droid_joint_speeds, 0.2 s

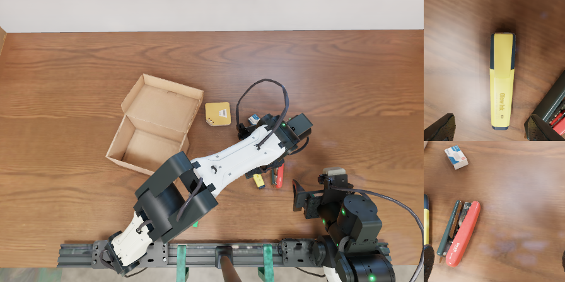R joints 5 2 11 -46 -3 0, 178 -229 110, 79 12 -60, 12 -99 -3, 91. L joints -58 126 99 -65 1 -76, 230 -88 66, -2 3 -100, 35 -93 -3, 55. Camera 65 33 785, 32 0 -95, 0 -100 0

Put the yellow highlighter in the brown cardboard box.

[0.00, 0.00, 0.00, 0.00, 0.00, 0.00, 0.00, 0.00, 0.00, 0.00, 0.00, 0.00, 0.00, 0.41]
